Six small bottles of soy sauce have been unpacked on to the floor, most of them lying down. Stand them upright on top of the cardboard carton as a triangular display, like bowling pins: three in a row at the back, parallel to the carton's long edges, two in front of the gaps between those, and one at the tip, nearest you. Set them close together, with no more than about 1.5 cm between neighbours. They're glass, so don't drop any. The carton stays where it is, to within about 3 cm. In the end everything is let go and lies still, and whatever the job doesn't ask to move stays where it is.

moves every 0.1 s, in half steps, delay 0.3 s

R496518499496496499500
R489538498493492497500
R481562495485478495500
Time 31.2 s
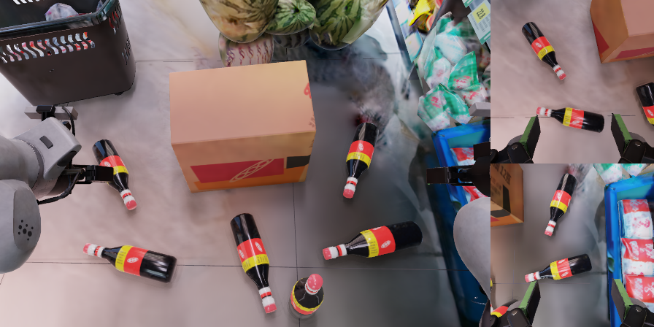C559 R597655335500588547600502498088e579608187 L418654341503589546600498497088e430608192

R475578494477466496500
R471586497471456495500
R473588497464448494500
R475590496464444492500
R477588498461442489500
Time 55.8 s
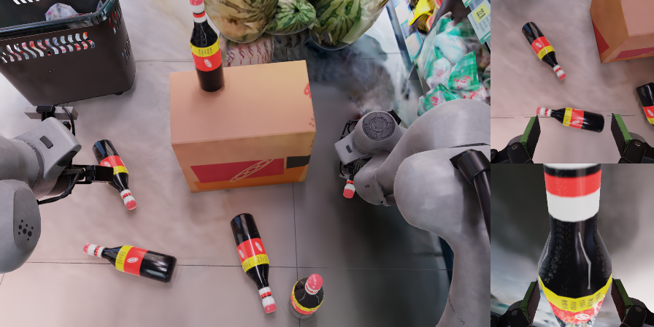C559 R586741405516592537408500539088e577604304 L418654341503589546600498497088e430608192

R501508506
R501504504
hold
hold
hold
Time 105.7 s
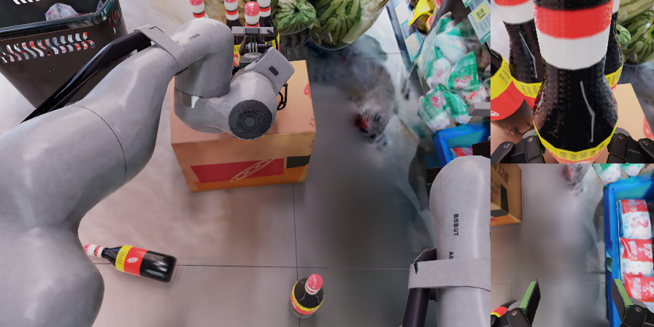C559 R598655336501589547600500498088e543609198 L503654416502548588600500497067e438585274

L499508508
L499506508
L499508506
L501506504
L500504502
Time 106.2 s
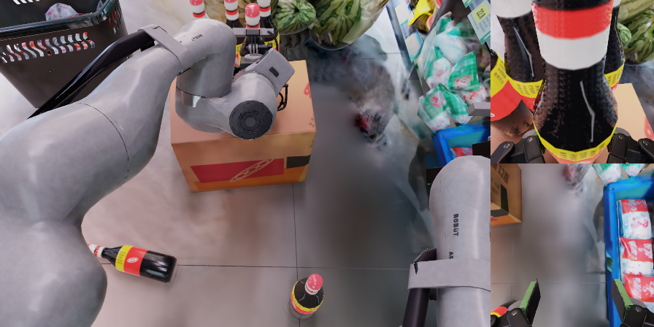C559 R598655336501589547600500498088e543609198 L503655417502548587600500498067e439585276

hold
hold
hold
hold
hold
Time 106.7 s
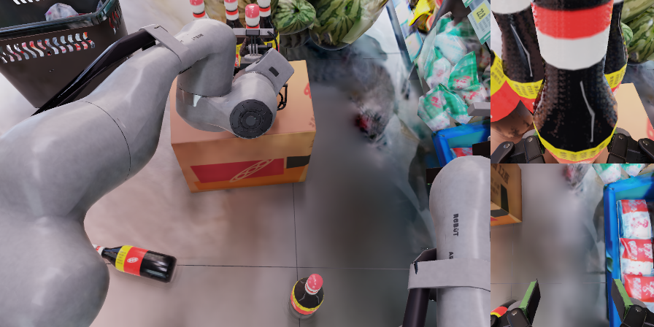C559 R598655336501589547600500498088e543609198 L503656418502549587600500498067e439585277

hold
L500500498502500500522
L500500498502500500522
L500500498502500500522
L499504496500498500514
L496526489
L496538487494498501500
L494540487492500501500
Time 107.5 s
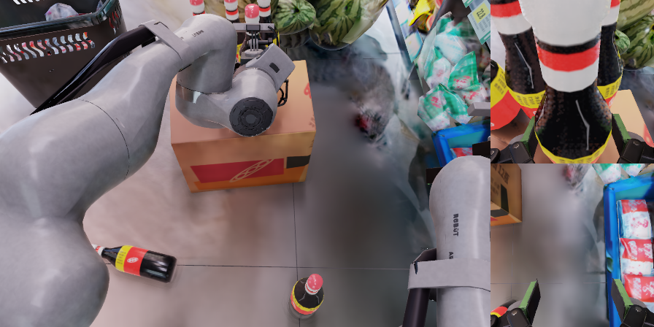C559 R598655336501589547600500498088e543609198 L504651419503545589600499497088e439585277

L494532489494500501500
L497522494
L500510498
hold
L504498501
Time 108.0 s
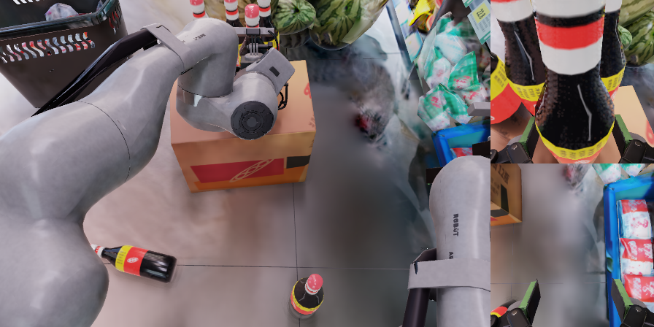C559 R598655336501589547600500498088e543609198 L503656418502548588600500498088e439585276

L503490485
L503482469500498500500
L503472437498498498500
L499464405496498499500
L500468362490510502500
L498474332485524505500
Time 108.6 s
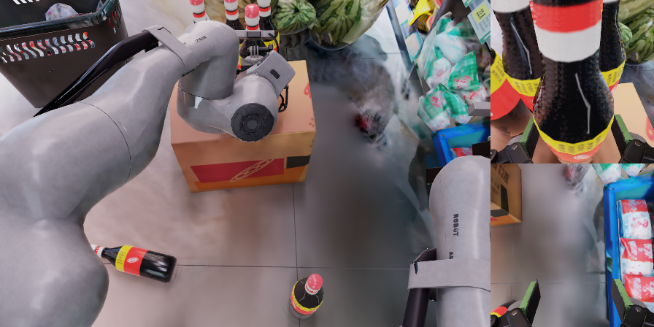C559 R598655336501589547600500498088e543609198 L504656416502548588600499498088e438585273

L500490309481534507482
L497502303481538507482
L497512303483540507484
L502518307483542507500
L506520308483544507500
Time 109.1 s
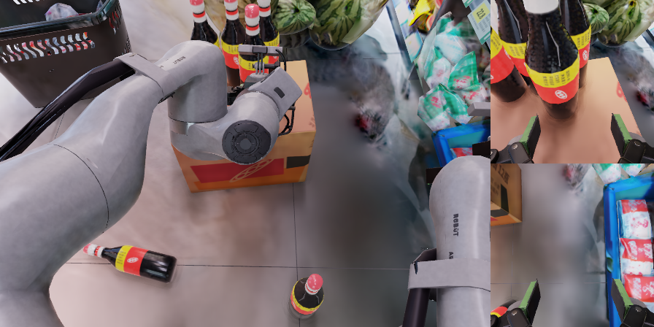C559 R598655336501589547600500498088e543609198 L509654387515558580598499482071e431582254

L508520310483546507500
L512518309483550509500
L511518311482550511500
L509518311482552513500
L509518311482554513500
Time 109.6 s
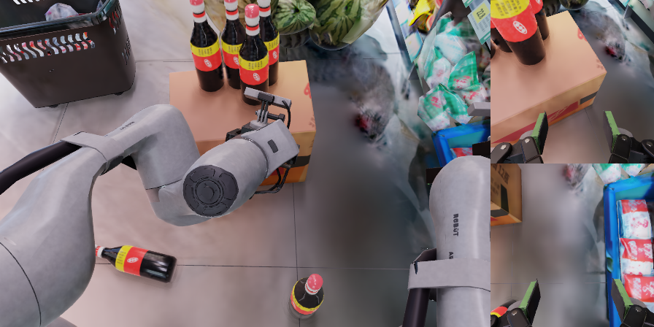C559 R598655336501589547600500498088e543609198 L514659354533568565590499455071e414585239

L509518313482558515500
L510518317482560515500
L511516325483560517500
L513516335485562517500
L513514355487556517500
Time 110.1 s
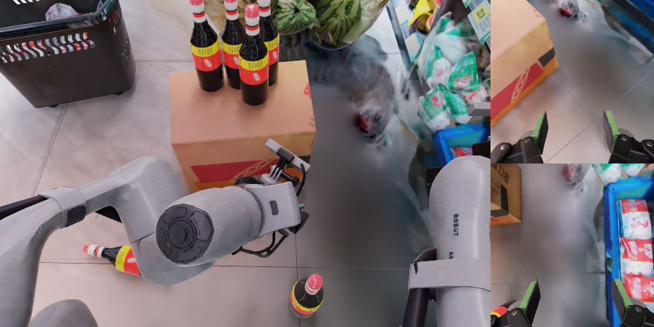C559 R598655336501589547600500498088e543609198 L518665324542579545572500431071e394591239

L514514372488552514500
L513512400492542512500
L510512421494534509500
L505508450497524505500
L503504471498516502500
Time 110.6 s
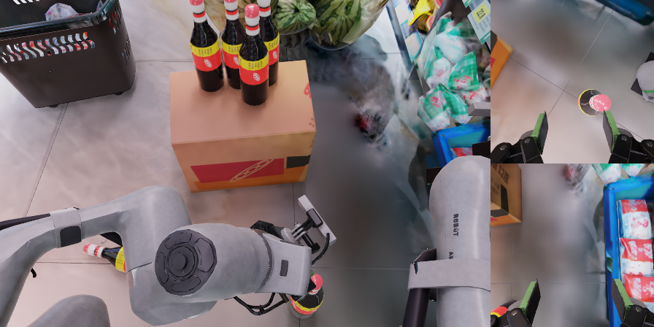C559 R598655336501589547600500498088e543609198 L523670296544587522545500411071e382596248

L499500486498510500500
L499496494498506500500e493504507
L499494496498506500500e493504507
L499492496
L500492498
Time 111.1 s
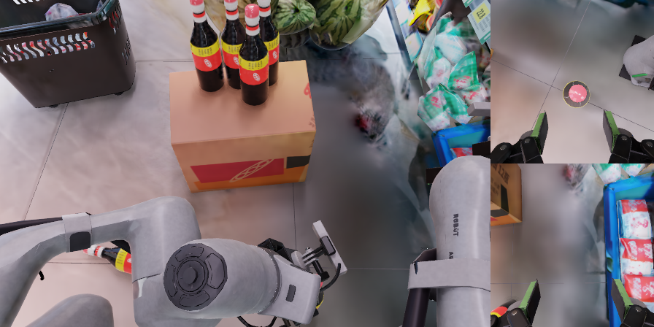C559 R598655336501589547600500498088e543609198 L523672291543588519539501408071e382596251

L500490500
L498490500
L498490500
L500490500
L500490500
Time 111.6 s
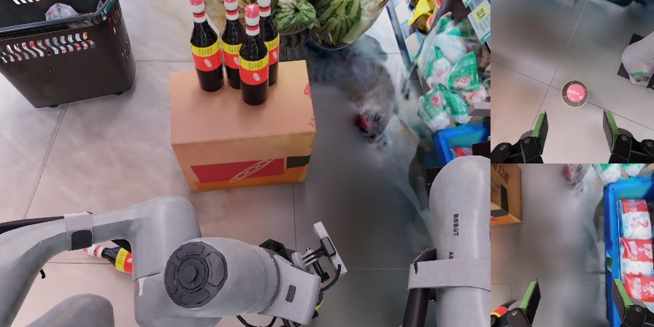C559 R598655336501589547600500498088e543609198 L523673291543588518538500407071e382596252

L500492500
L498496498
hold
hold
hold
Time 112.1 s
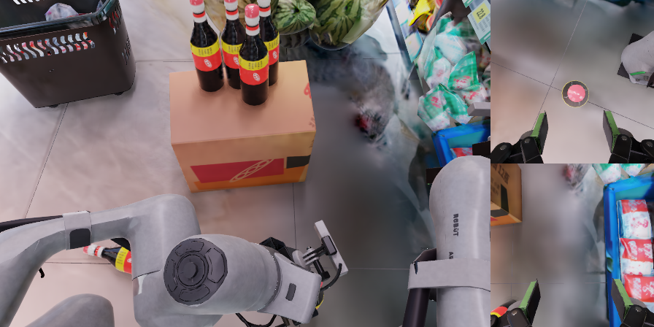C559 R598655336501589547600500498088e543609198 L523671291543588517537500407071e382596252

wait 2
L506516501
L513528502
L524552508
L537572512
L537568514
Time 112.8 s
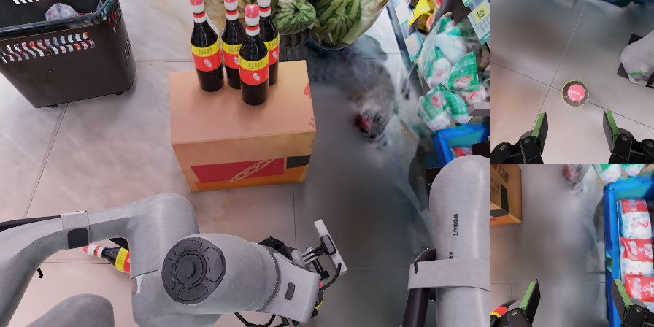C559 R598655336501589547600500498088e543609198 L523671291543588517537500407071e382596252

L538570518
L536564520
L534556520
L530552521
L528546519
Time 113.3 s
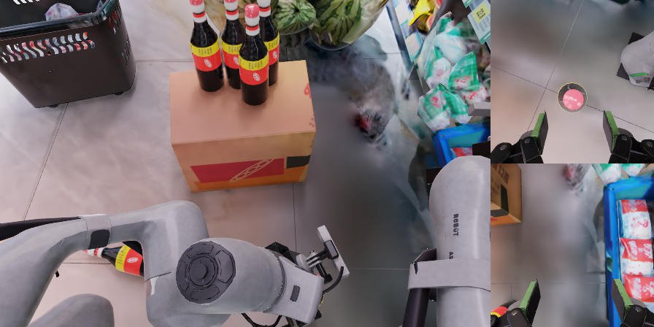C559 R598655336501589547600500498088e543609198 L527680291544589515537498407071e389592254

L524540520
L522536518
L522532518
L520532519
L520532521
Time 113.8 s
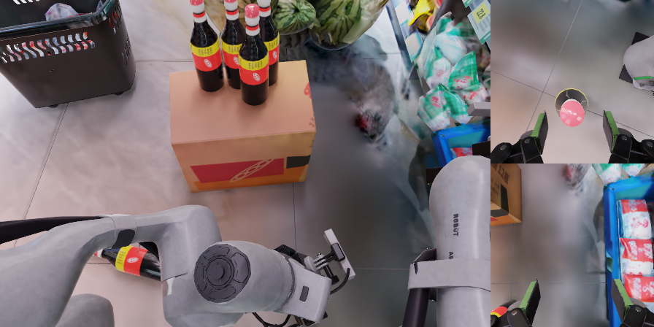C559 R598655336501589547600500498088e543609198 L530686292544589515537498407071e397588255

L520530521
L518524519
L515520518
L513514518506498499500
L513512518506498499500
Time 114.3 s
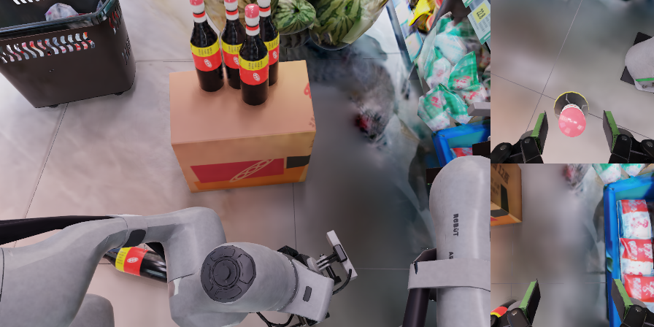C559 R598655336501589547600500498088e543609198 L531689293544589515537498407071e400586255

L513512516506498499500
L511512516
L509512515
L508510513
L506506509
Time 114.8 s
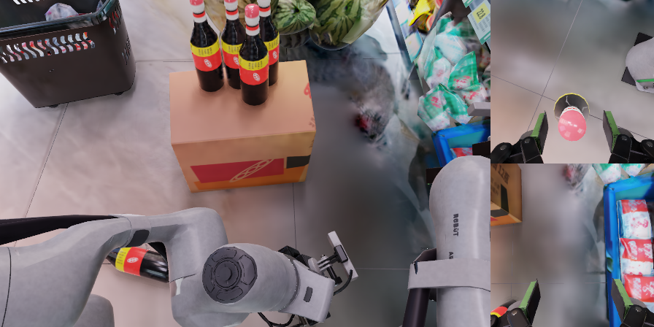C559 R598655336501589547600500498088e543609198 L532690293544588516536499407071e403585256

L505500505
L502496500
L500494498
L497496496
L497496496
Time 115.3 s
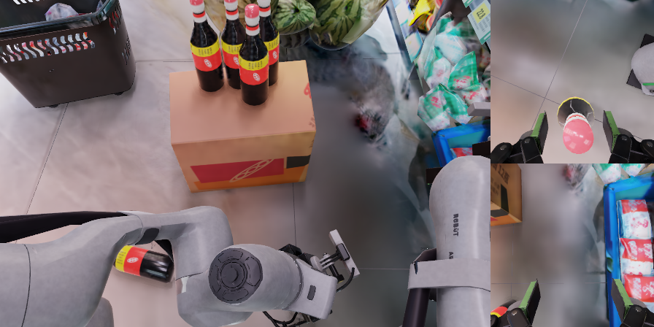C559 R598655336501589547600500498088e543609198 L533692295544588518537500407071e406584256

L497496496
L495498497
L495498497
L496498499
L496498499
L496498499500500500460
L495498497500500500460
L495498497500500500460
L495498497500500500460
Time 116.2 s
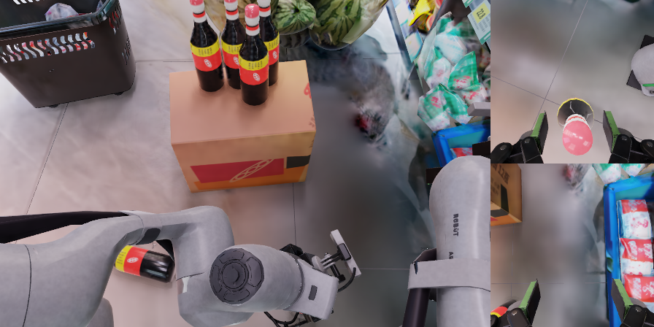C559 R598655336501589547600500498088e543609198 L533691295544588518537500407061e406584256

L495498497500500500463
L495498497500500500470
L495498497500500500470
L495500497500500500470
L496500499
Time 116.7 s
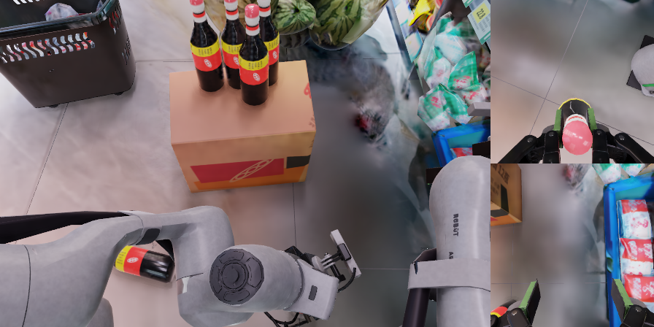C559 R598655336501589547600500498088e543609198 L533691295544588518538500407031e406584256

hold
hold
hold
L495482507
L492464514
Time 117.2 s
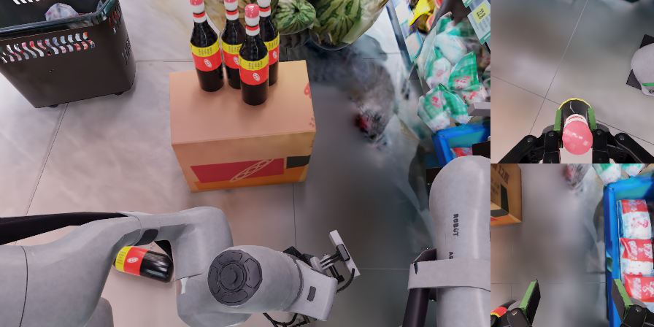C559 R598655336501589547600500498088e543609198 L533691295544588518538500407031e405585255

L481430532
L479396551500498498490
L475358578501494494490
L475328596500490490490
L470318607502482489490
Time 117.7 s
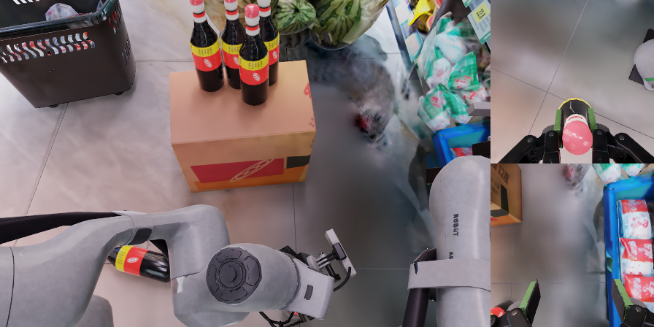C559 R598655336501589547600500498088e543609198 L528690296539590518539501408031e400587254

L467320610500478490490
L465330610500470490490
L465338612499466492490
L468344614499464492490
L470346613499462492490
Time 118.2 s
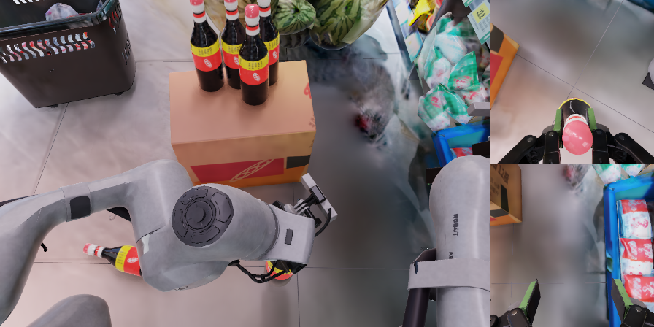C559 R598655336501589547600500498088e543609198 L517665314537590525552502415031e387593250

L472348615499462492490e551472481
L473350619499462492490e563466489
L474356625499462494490
L477362630499462496490
L482370637500464498490
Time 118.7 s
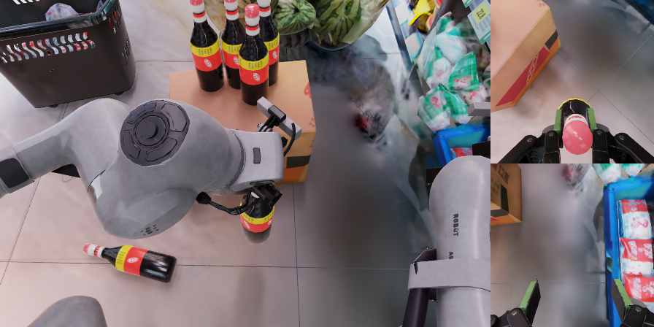C559 R598655336501589547600500498088e543609198 L501640336530589535574501433031e386594244

L485376645500464498490
L487384655500464498490
L487390663500464498490
L490402672502462498490
L492412680502460498490
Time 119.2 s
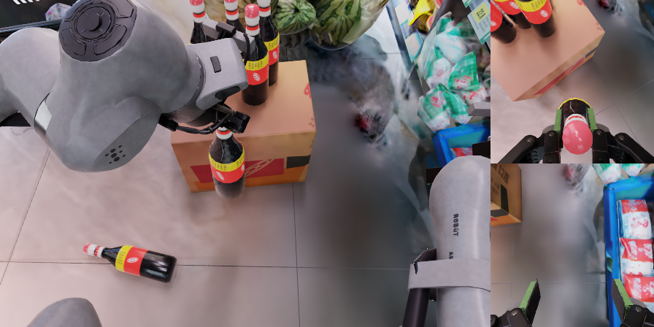C559 R598655336501589547600500498088e543609198 L488622355522589541588501452031e394590244

L505436686502460498490
L516456688502462500490e671466605
L535480674502472502490
L551498661504480501490
L564508639506492501490
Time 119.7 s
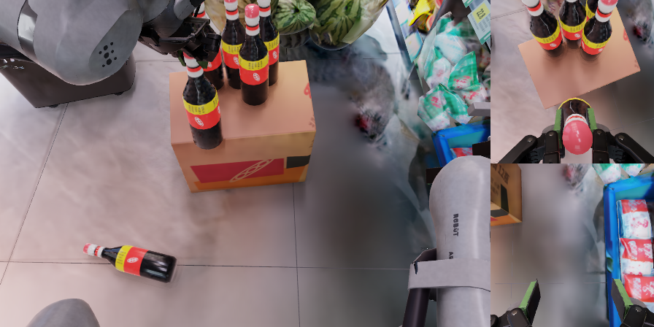C559 R598655336501589547600500498088e543609198 L475612382511589544598499478031e409584252

L569510622508498499490
L567504600508504499490
L564498584508508499490
L557486567510510498490
L555478555510510498490
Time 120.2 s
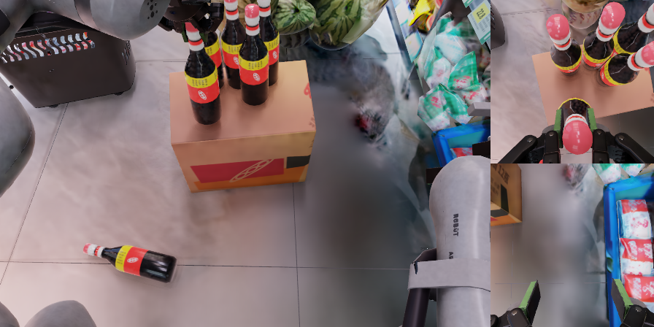C559 R598655336501589547600500498088e543609198 L476618401504590543600500491031e425582263

L551474546510510498490
L550474542510512498490
L550476540510512498490
L552478539510512498490
L546482539508508499490
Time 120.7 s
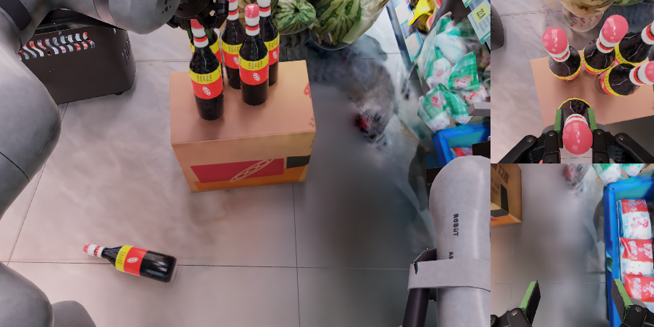C559 R598655336501589547600500498088e543609198 L477618404504590543600500491031e430582267

L536486532506504501490
L522492522
L510496512
L503496504
L497498494
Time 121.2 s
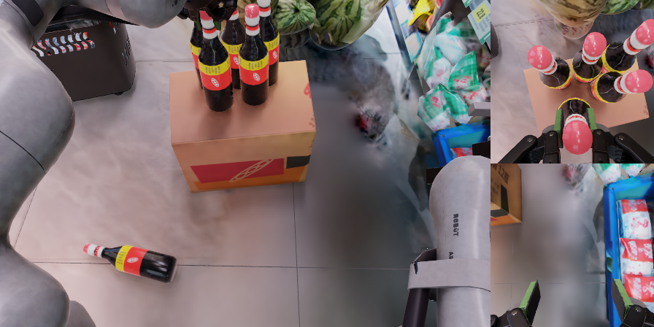C559 R598655336501589547600500498088e543609198 L483616408506589546599500487031e432583269

L494498491
L496500491
L498500488
L500500488
L500500488
